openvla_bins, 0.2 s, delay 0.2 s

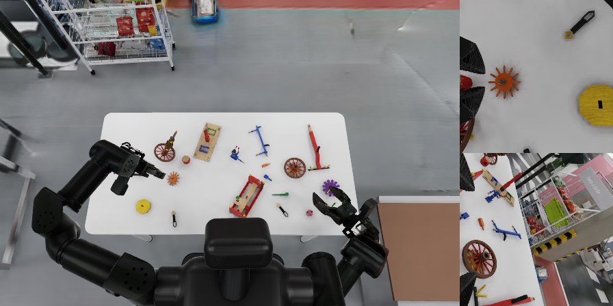R 353 135 1217, -52 -66 54, 81 -18 56, 94. L -290 88 1295, 34 27 90, -80 -41 43, 18. Camera 1346, -1 -37 -93

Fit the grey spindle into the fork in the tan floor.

128 128 128 128 128 128 255 128 129 132 127 127 127 49
